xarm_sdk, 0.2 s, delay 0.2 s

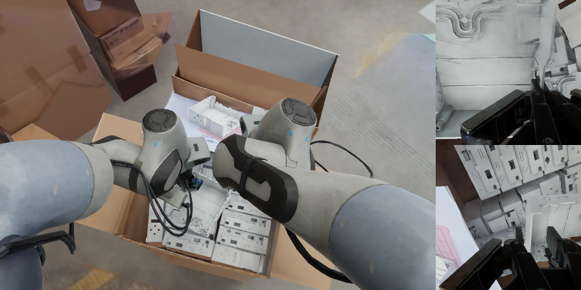R 431 -49 335, -7 28 -96, -88 44 19, 34. L 419 95 255, -10 -6 -99, 40 91 -10, 3. Camera 151 -24 1148, 42 3 -91, 8 -100 0
right.set_servo_cartesian([431.3, -49.2, 334.8, 168.9, 12.6, -119.0])
right.set_gripper_position(324)
left.set_servo_cartesian([419.4, 94.8, 254.6, -174.3, -3.9, 156.1])
left.set_gripper_position(30)

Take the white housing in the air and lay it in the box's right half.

right.set_servo_cartesian([432.0, -50.3, 335.1, 168.9, 12.6, -119.1])
left.set_servo_cartesian([421.1, 74.8, 261.0, -171.0, -5.9, 154.5])
left.set_gripper_position(0)
